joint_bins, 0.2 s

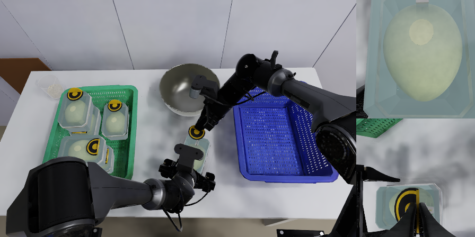R joints 24 114 -85 37 67 -59, 313 -28 142, -23 54 -81, 86 -28 -43, 2. L joints -70 113 -48 72 28 -116, 211 0 35, 50 -12 -86, -31 -95 -4, 99. Camera 1 5 728, 50 4 -87, 2 -100 -4

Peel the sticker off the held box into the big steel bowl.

133 133 103 101 115 179 0 124 116 128 107 134 148 255
